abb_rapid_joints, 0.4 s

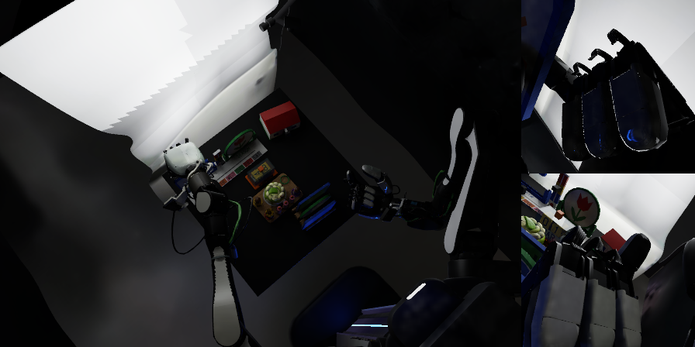R joints -84 -51 17 26 80 98, 294 -175 228, 91 -31 29, -42 -63 65, 26, tips 40 98 67, 43 45 73, 23 74 5, 38 72 -9, 49 71 -26. L joints 1 -77 90 55 27 17, 613 146 170, 1 -41 -91, 99 -12 6, 6, tips 35 -88 71, 34 -55 72, 17 -76 7, 31 -76 -4, 42 -79 -24. Camera 215 248 1392, 21 -19 -96, -68 -74 0
T_ROB_R: MoveAbsJ [-83.7,-51.1,17.4,25.7,79.6,97.5], vmax, fine, tool0;
T_ROB_R: g_MoveTo 26.3;
T_ROB_R: Set_thumb [40.3,97.5,67.3];
T_ROB_R: Set_index [43.1,45.4,72.6];
T_ROB_R: Set_middle [23.1,74.3,4.5];
T_ROB_R: Set_ring [38.1,71.8,-9.5];
T_ROB_R: Set_little [49.4,70.5,-26.0];
T_ROB_L: MoveAbsJ [1.4,-76.9,89.6,54.8,26.6,16.9], vmax, fine, tool0;
T_ROB_L: g_MoveTo 5.7;
T_ROB_L: Set_thumb [34.9,-87.9,70.5];
T_ROB_L: Set_index [34.4,-54.6,71.9];
T_ROB_L: Set_middle [17.2,-76.4,7.5];
T_ROB_L: Set_ring [31.0,-75.6,-3.7];
T_ROB_L: Set_little [42.3,-79.5,-24.2];

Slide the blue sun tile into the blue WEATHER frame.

T_ROB_R: MoveAbsJ [-83.4,-51.1,17.2,25.5,79.6,97.3], vmax, fine, tool0;
T_ROB_R: g_MoveTo 32.1;
T_ROB_R: Set_thumb [40.3,97.2,67.2];
T_ROB_R: Set_index [43.1,45.7,72.5];
T_ROB_L: MoveAbsJ [1.8,-83.2,96.1,54.7,29.7,17.0], vmax, fine, tool0;
T_ROB_L: g_MoveTo 0.0;
T_ROB_L: Set_thumb [34.9,-88.1,70.6];
T_ROB_L: Set_index [34.4,-54.5,72.0];
T_ROB_L: Set_middle [17.1,-76.4,7.4];
T_ROB_L: Set_little [42.2,-79.5,-24.2];
